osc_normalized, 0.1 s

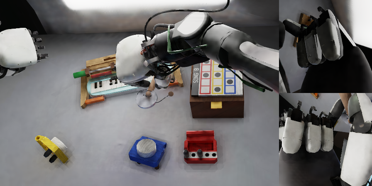R 468 -8 117, -26 -1 -97, -5 -100 2, 12, tips 40 92 66, 42 55 72, 22 76 5, 36 77 -8, 48 76 -26. L 518 352 128, 3 6 -100, 66 -75 -2, 0, tips 37 -79 60, 36 -51 62, 23 -70 6, 37 -68 -8, 51 -65 -21. Camera 6 -211 719, 56 29 -77, 20 -96 -22

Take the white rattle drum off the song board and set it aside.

[-0.029, 0.073, -0.038, -0.009, -0.007, 0.070, 1.00, 0.000, 0.000, 0.000, 0.000, 0.000, 0.000, 0.000, 0.000, 0.000, 0.000, 0.000, 0.000, 0.000, 0.000, 0.000, 0.002, 0.005, 0.002, 0.002, -0.001, -0.004, 1.00, 0.000, 0.000, 0.000, 0.000, 0.000, 0.000, 0.000, 0.000, 0.000, 0.000, 0.000, 0.000, 0.000, 0.000, 0.000]
